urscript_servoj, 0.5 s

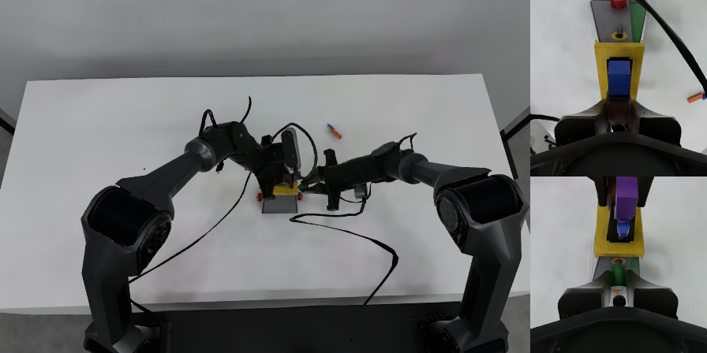R joints 9 126 -64 71 43 46, 346 -51 88, 4 70 -71, 100 -1 5, 15. L joints -30 120 -82 -33 47 82, 346 9 150, 1 -49 -87, 100 1 0, 22. Camera 20 38 954, 38 2 -93, -1 -100 -2
servoj([0.1635, 2.1985, -1.1111, 1.2400, 0.7577, 0.8101]) # right
rq_move(218) # right
servoj([-0.5295, 2.0886, -1.4360, -0.5823, 0.8189, 1.4273]) # left
rq_move(200) # left

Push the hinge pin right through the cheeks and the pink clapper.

servoj([0.1765, 2.2352, -1.1787, 1.1949, 0.8210, 0.9053]) # right
rq_move(255) # right
servoj([-0.5360, 2.1172, -1.4341, -0.5753, 0.8220, 1.4128]) # left
rq_move(255) # left
